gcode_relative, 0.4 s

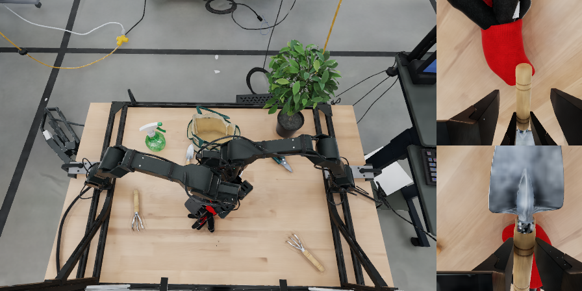R -23 -15 96, -14 13 -98, -71 -71 1, 16. L -67 25 127, 15 -12 -98, 71 70 2, 42. Camera -291 4 1015, 42 1 -91, 1 -100 0

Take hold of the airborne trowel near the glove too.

T1 G91 G1 X0.0 Y0.0 Z0.0 A0.0 B0.0 C0.0 S0.0
T2 G91 G1 X14.6 Y65.6 Z42.9 A0.0 B0.0 C0.0 S42.4
